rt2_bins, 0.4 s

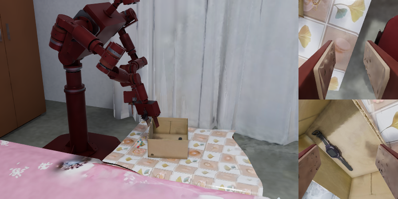R 430 -213 166, 28 11 -95, -89 41 -21, 57. L 227 19 121, 12 -24 -96, -95 -32 -4, 27. Camera 959 -1740 905, -32 88 -34, 94 34 0

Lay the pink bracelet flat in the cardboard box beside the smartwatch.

0 128 128 128 128 128 128 60 113 183 168 128 128 128 165
